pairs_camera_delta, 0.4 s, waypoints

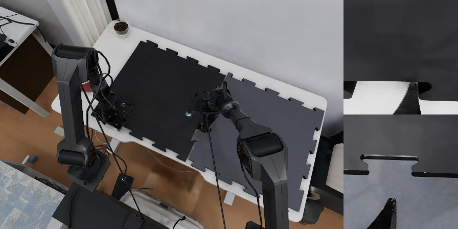R 147 26 930, -4 38 92, 39 -85 36, 88. L -269 49 998, -8 53 85, 91 39 -15, 66. Camera 964, 0 -36 -93

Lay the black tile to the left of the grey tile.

L: position x=+9 y=-5 z=-12 rotation rx=-0.2 ry=-0.6 rz=+0.3 grip=-41
